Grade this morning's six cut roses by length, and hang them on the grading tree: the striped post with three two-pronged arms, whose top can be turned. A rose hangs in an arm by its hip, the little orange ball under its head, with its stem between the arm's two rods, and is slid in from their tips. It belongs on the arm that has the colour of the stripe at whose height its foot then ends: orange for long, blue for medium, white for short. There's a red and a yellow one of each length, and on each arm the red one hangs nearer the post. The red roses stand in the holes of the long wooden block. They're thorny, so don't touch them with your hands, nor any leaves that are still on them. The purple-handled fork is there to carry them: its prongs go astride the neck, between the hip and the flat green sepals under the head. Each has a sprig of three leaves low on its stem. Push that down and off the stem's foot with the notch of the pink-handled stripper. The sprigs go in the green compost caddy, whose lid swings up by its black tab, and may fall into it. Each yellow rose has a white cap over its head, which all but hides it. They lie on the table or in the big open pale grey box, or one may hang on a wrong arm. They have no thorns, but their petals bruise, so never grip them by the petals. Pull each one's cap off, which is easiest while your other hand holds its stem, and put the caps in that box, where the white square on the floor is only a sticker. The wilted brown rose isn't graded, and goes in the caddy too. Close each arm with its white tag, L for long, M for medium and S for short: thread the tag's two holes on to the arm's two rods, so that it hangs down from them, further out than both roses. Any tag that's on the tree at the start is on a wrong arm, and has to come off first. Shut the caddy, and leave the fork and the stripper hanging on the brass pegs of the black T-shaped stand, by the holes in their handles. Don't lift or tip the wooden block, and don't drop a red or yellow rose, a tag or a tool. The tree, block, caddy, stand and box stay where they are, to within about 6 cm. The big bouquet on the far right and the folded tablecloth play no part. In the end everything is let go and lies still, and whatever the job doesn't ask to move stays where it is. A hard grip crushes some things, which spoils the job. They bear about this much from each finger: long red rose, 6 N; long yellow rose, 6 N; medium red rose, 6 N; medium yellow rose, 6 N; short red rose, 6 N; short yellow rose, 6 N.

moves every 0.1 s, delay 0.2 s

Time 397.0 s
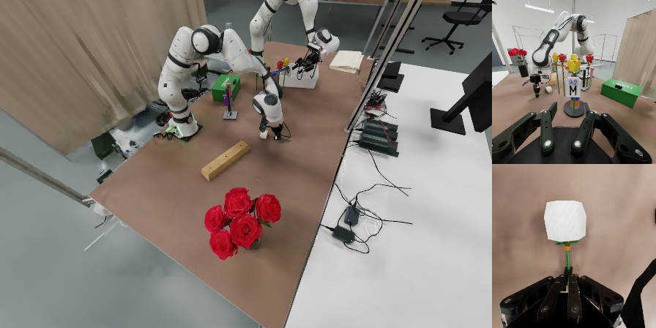C553 R545718465524596518525476594007e450580496 L578660572416527452450499587062e578581692

R500498502
R500498502
R500498501
R500498501
R500498501
R500498501
R500498501
R500498501
R500498501
R500498501
R500492501
R500486501
R499472501
R498460500
R495456500
R493456501
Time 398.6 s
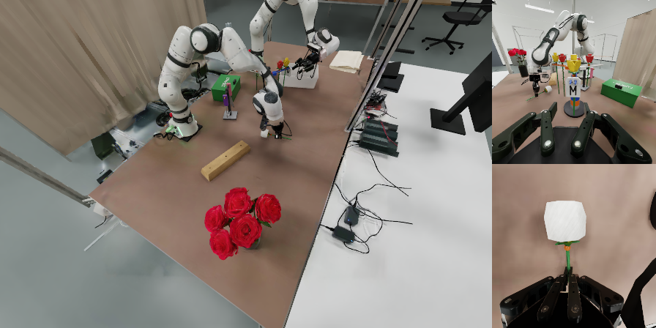C553 R547714466525595517524476594007e448578496 L578660572416527452450499587062e578581692

R492467501
R491478500501500503494
R492490500501500503494
R493498499500500503494
R494501498500500504494
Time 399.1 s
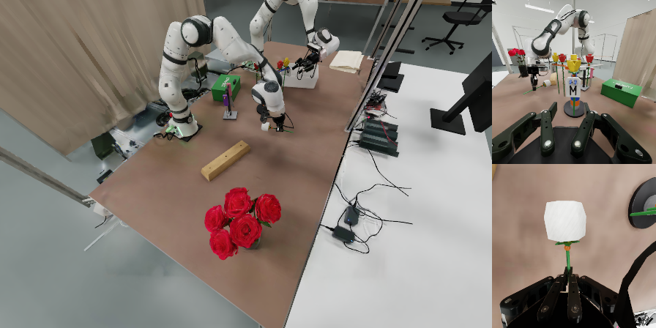C553 R547700466527595518524475594007e442571496 L578660572416527452450499587062e578581692

R495501498500500504494
R496501498500500503494
R497500498
R497500498
R497500498
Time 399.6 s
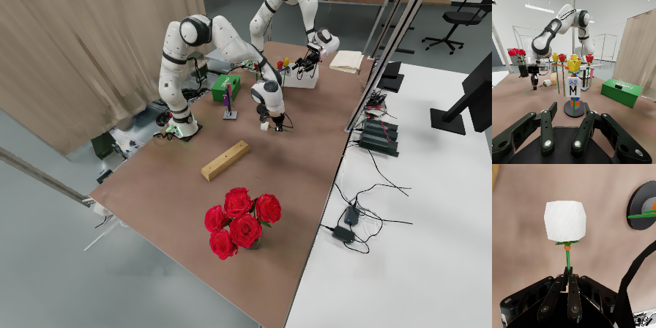C553 R546700466526595519524475594007e441570496 L578660572416527452450499587062e578581692

R497500498
R497500498
R498500498
hold
hold
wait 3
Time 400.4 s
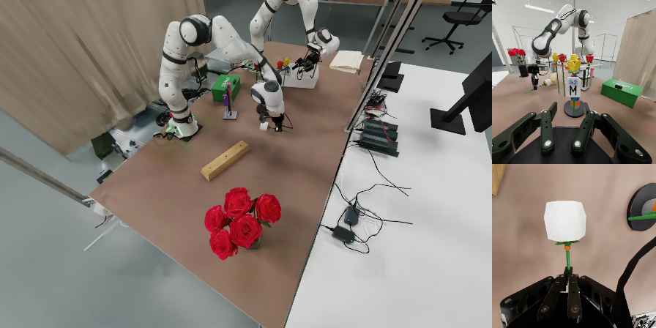C553 R545700466524595519524475594007e441570496 L578660572416527452450499587062e578581692

R502500500
R502500499
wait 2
R499496498499497500494 L500493501500500500514
R497492498498494499494 L499485501500500500514
R490481496495486497494 L496469503500501499513
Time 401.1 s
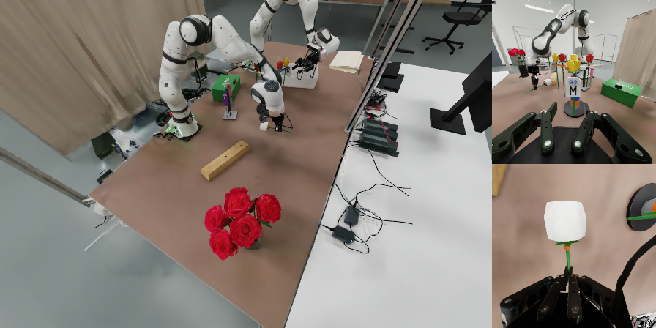C553 R545700466524595518524476594007e441570496 L578660572416527452450499587062e577580692

R484471495493479496494 L493455506
R471457496490468495494 L485435507500503499500
R459446497487461495494 L479423509500503500500
R447436503484454496494 L467419506500504499500
R440430510482449497494 L458422504499506498500
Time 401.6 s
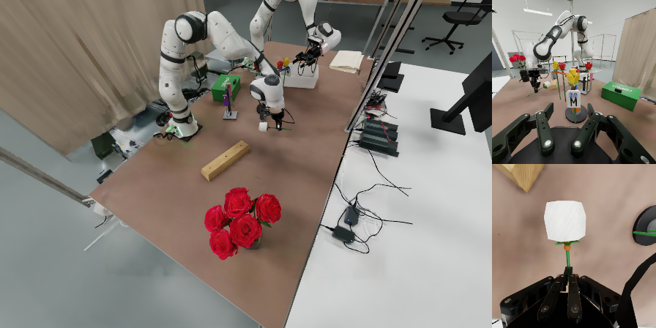C553 R542692462522597513502486599007e435566495 L577647571416526452451503587076e573575694

R436430520481447499494 L443433501500507497500
R435432527481447501494 L434444498500508496500
R434435534481446504494 L425458497503509494500
R434437539480445506494 L421468496506510492500
R436439545481445508494 L417477497510511490500
